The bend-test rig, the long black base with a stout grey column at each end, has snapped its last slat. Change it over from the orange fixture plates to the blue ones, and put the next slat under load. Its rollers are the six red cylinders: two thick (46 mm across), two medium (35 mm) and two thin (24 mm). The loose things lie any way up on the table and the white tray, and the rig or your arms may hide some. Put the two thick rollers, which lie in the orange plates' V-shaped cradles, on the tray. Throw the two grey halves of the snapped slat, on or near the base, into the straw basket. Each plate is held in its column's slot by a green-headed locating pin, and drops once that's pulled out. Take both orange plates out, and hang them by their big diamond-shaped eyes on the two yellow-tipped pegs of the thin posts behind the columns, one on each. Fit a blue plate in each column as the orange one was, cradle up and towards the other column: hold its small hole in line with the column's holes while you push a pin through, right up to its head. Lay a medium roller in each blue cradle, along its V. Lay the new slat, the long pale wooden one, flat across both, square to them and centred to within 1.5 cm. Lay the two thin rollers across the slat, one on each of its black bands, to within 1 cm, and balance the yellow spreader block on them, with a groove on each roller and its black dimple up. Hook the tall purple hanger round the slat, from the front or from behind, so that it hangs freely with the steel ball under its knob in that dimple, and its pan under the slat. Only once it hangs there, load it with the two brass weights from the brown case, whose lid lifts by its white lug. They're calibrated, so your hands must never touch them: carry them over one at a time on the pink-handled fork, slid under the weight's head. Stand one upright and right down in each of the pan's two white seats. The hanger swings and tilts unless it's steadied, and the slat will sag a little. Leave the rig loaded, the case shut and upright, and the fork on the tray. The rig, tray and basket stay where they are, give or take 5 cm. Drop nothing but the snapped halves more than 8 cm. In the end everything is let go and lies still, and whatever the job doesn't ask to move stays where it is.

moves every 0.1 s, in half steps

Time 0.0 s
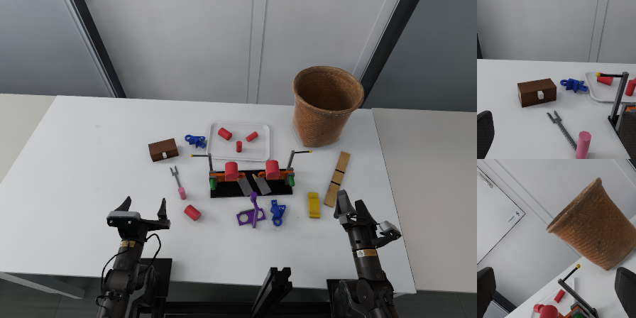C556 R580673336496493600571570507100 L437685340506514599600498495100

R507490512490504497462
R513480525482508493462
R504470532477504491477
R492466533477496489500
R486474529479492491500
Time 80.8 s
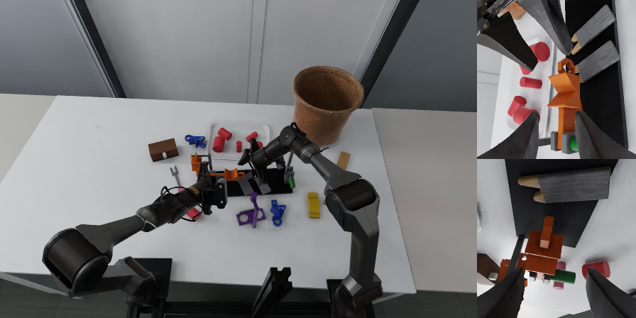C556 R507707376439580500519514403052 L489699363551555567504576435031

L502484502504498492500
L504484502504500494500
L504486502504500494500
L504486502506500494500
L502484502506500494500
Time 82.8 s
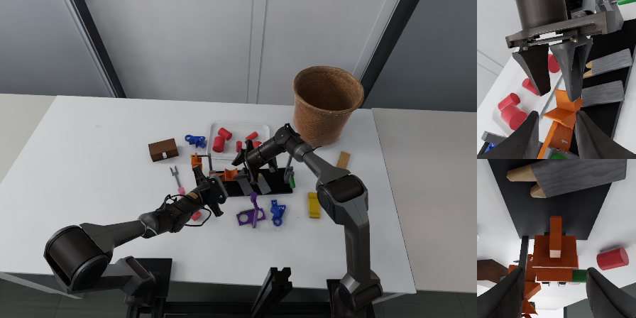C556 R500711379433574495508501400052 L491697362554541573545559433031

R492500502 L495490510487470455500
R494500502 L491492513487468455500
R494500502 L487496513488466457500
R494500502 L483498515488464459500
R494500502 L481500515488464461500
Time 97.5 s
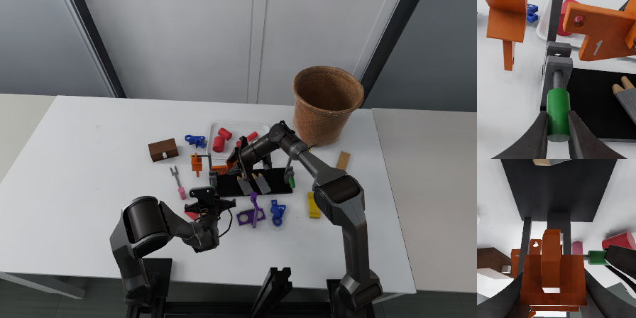C556 R495707380432573497506501400036 L481718364502548588599487505018

R508496498 L501500522
R508496498 L501500522
R508496500 L501500524
R506498500 L501500522
L501500516
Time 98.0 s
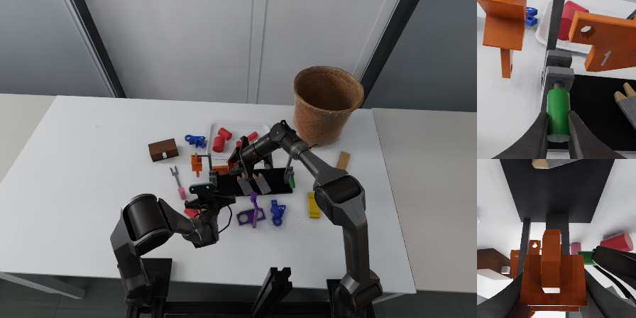C556 R496707380432573496507501400036 L481718367502548588599487505018

L501502510
L502502508
L500502508
L502500508
L502500508
L502500508
L502502506
L502502506
L502502506
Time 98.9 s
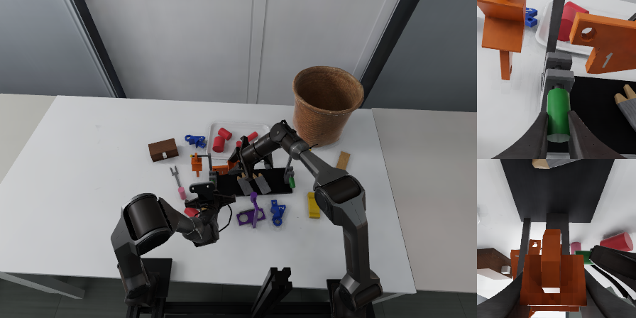C556 R496707380432573496507501400036 L481718368501548588599487506018

L500500504
L500500504
L502502504
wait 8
L500500496
L498502492
L498502494
L496502494
L496502494500500502514
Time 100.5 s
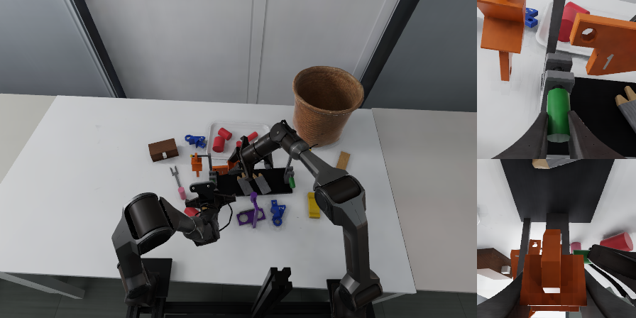C556 R496707380432573496507501400036 L481718368501547588599487506021

L496502494500500502514
L496502494498500502508
L496502494
L496502494
L496502494
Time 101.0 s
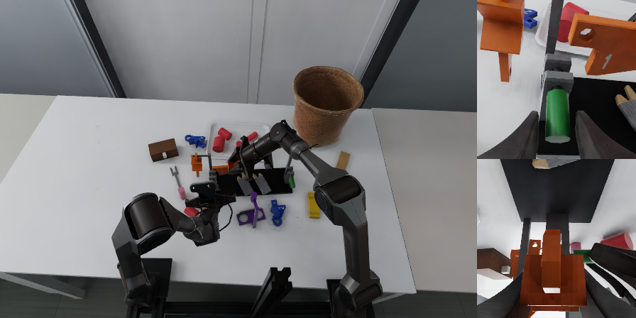C556 R496707380432573496507501400036 L481718368501547588599488505031

L496502494
L496502494
L498502496
L498502496
L498502496
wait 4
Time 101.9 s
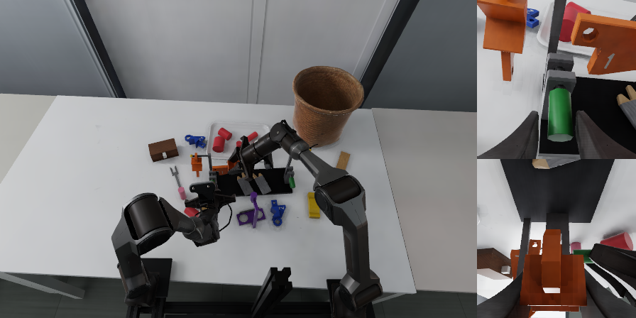C556 R496707380432573496507501400036 L480718368500548588599488506031

hold
hold
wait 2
R518496497508498498490 L501488478
R534492492516496495490 L500478458
R557488487528492492490 L488458461498510494500
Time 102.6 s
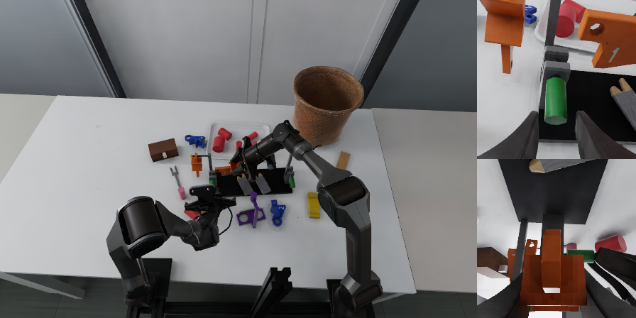C556 R499705378433574497509504401036 L481716363503549587599486505031

R573488486535488488490 L474440473495518488500
R558492493530490490490 L477452489495518490500
R562494491529488488490 L478458495494524492500
R567494486529488484490 L476458497493530490500
R559496487525488487490 L478464497494528492500
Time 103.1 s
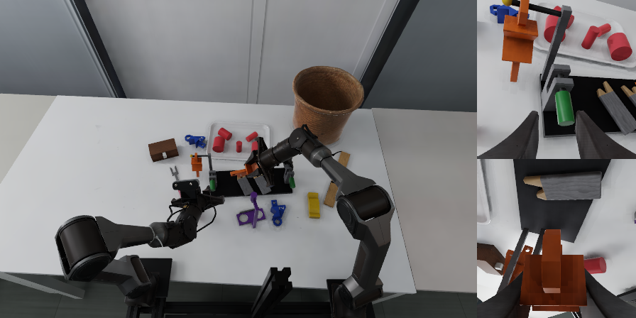C556 R513701374439579506519523405036 L475706360519552583597476493031

R563496485527486484490 L473468489492530498500
R569496480529484480490 L467468482490530503500
R559498483523486483490 L471474484492526504500
R563498483523484481490 L479480483494522504500
R571498480525482479490 L483484487496518504500
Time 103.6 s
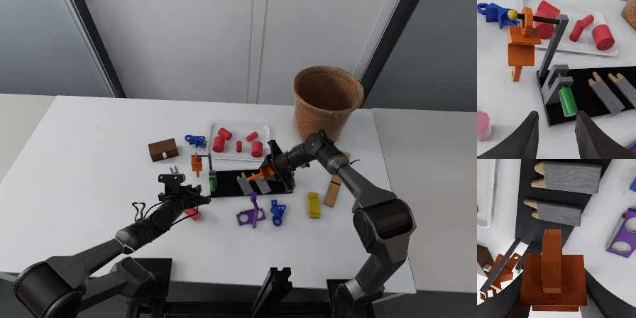C556 R526698369446583513533535412036 L468700357533556576594473479031

R557500485521484481490 L487486491498514504500
R561500485521482479490 L486486493498512506500
R569500482523478475490 L482484495498508508500
R575504480523474473490 L462472492497508514500
R571504482523474473490 L443462487493508518500
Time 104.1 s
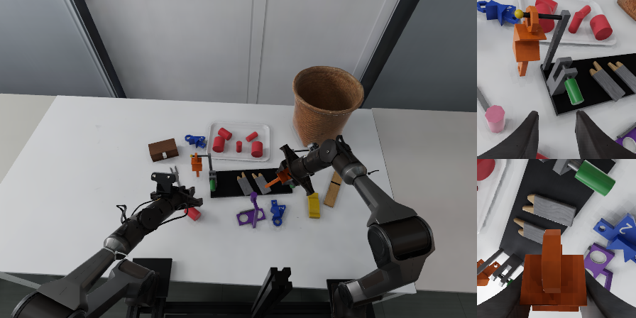C556 R539697365457588519551541424036 L463697355535560572594476474031

R555506485517478477490 L441464485493504518500
R553508487515478477490 L435468482491502521500
R555510489515476477490 L429470480491498523500
R549510489513478479490 L435474484493496522500
R552510493513474475490 L437476481493492522500
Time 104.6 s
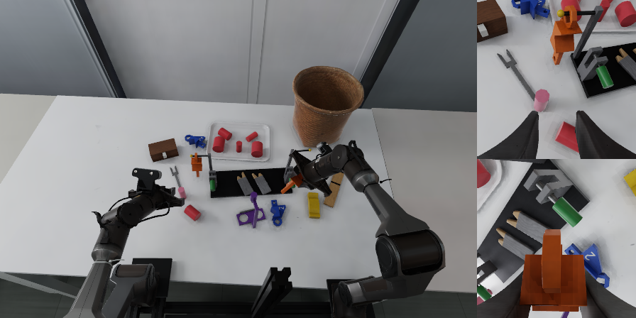C556 R550696362466591523567541438036 L449692351526568568596487476031

R558512497514472471490 L433476480491490525500
R562516503516468469490 L433476482491488523500
R565518508516466467490 L439478483493488518500
R561520521518464467490 L453482487495490514500
R558520531520464467490 L465484490497492512500
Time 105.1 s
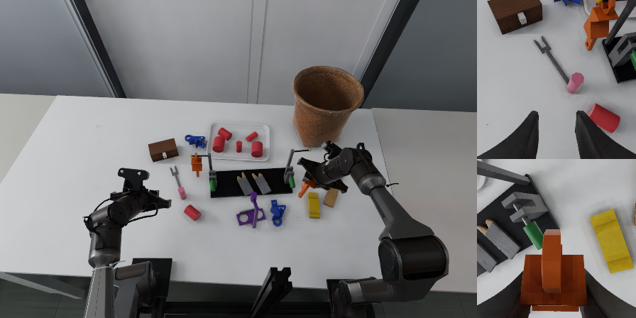C556 R562698362479594526586531458036 L438689347512575565599498484031

R552522543520464467490 L478486495498496508500
R551526549520466467490 L486488501500496504500
R547532561518466467490 L492488502
R544534572518464467490 L494488504
R537536582518466469490 L494490504
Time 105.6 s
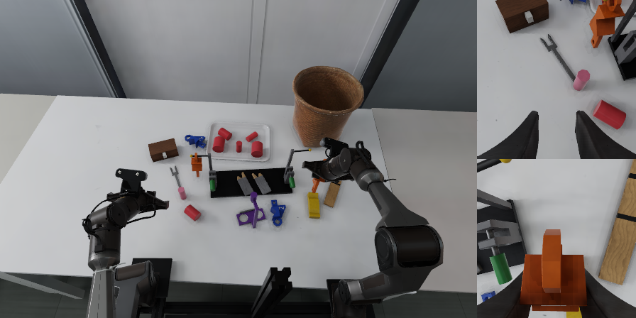C556 R571704371491594533598515483036 L437689346510575565599500484031

R531530588518468471490 L494490504
R520518569515478481490 L494488504
R515516561513482483490 L494490504
R513514559511484485490 L494490504
R511514559511484485490 L494488504
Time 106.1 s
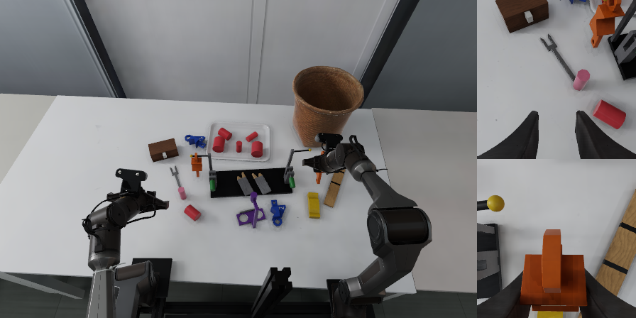C556 R575708383498592538600503498036 L437689345510575565599500484031

R509510546509488489490 L494488504
R502508540510490491490 L494490504
R496508536510492493490 L494490506
R494508538510492493490 L494488506
R492508536508492494490 L494488506
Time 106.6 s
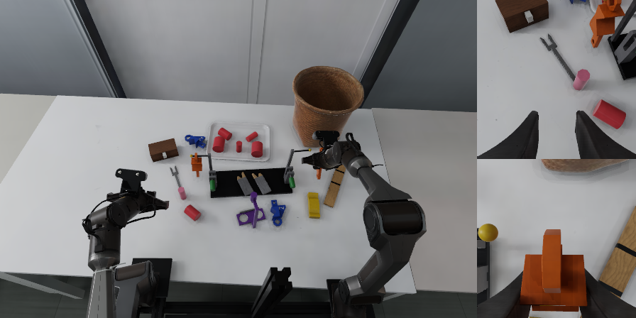C556 R576710388500591541600499503036 L437689345510575565599500484031

R492506531508494494490 L494490506
R487504523506494496490 L494490504
R481504519506496498490 L494490504
R479502519506496500490 L494490506
R481502517506498500490 L494490506
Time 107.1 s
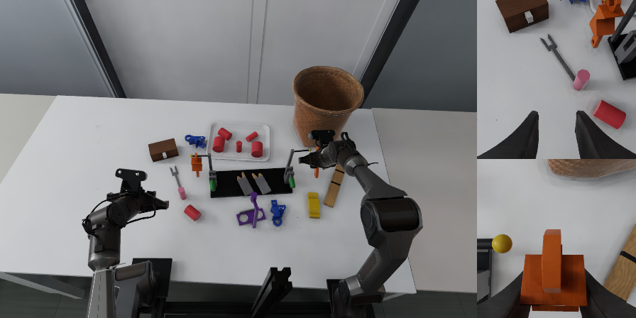C556 R574711389500591541600497506036 L437688345510575565599500484031

R487502517 L494490504
R491502517 L494490504
R495502516 L494490506
R495502516 L494490506
R495500512 L494490504
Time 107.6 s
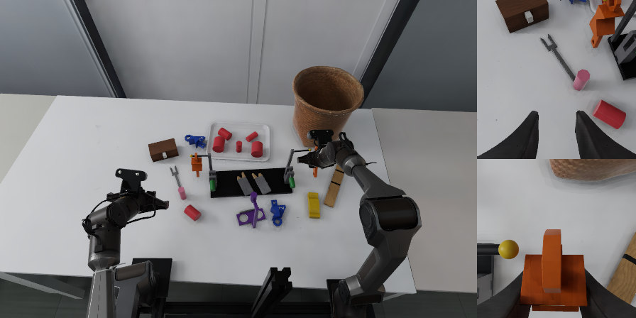C556 R573711390501591542600497506036 L437688345510575565599500484031

R497500510 L494490504
R497500510 L494490506
R497500510 L494490506
R497500510 L494490504
R497500510 L494490504
R496500508 L494490506
R496500506 L494490506
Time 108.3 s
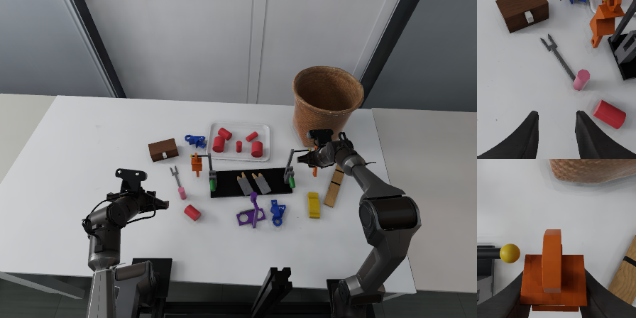C556 R573711391501590543600496506036 L437688345510575565599500485031

R498500506 L494490504
R498500506 L494490504
R498500506 L494490506
R498500506 L494490506
R498500506 L494490506
R498500506 L494490504
R498500504 L494490506
L494490506
L496490506
L496490504
L494490506
L494490506
L494490504
R484502501 L494490506
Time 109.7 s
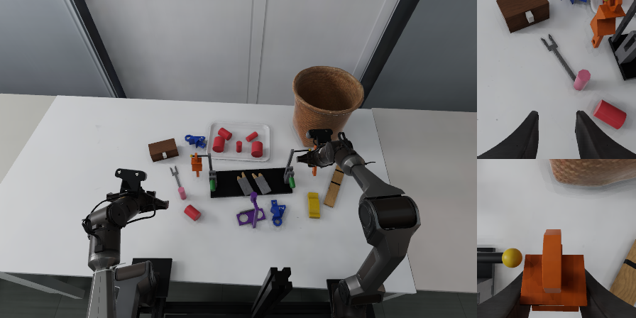C556 R572711391501590543600496506036 L437688345510575565599500485031

R472506502 L494490506
R474504501 L496490506
R474504499 L496490506
R478502499 L494490506
R480500499 L494490506
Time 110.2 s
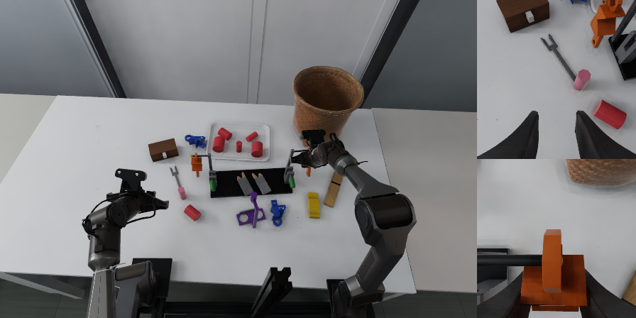C556 R567712391501590543600496507036 L437688345510575565599500485031

R482500499 L494490504
R488500499 L494490506
R490506499 L494490506
R490510499 L496490506
R490512499 L496490506
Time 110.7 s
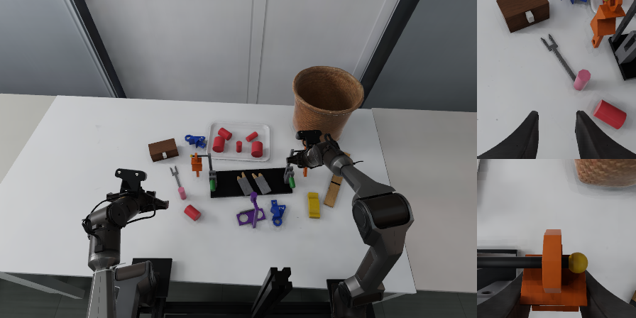C556 R564713391501590544600496507036 L437688345510575565599500485031

R494508498 L496490506
R498506498 L494490506
R500504496498500500514 L494490506
R502504496498500500512 L494490506
R502504496498500500510 L494490506
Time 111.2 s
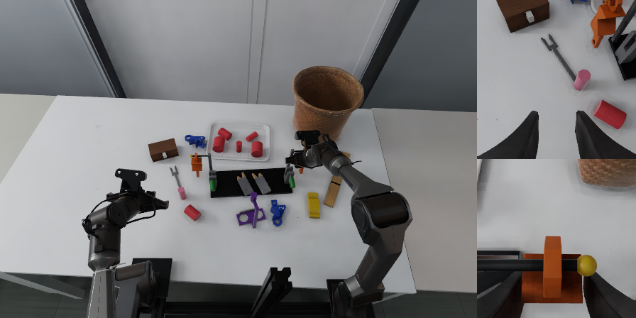C556 R563713392501590544600496507047 L437689345510575565599500485031

R502504496 L494490506
R502504496 L494490506
R502504496 L494490506
R502504496 L496490506
R502504496 L496490506
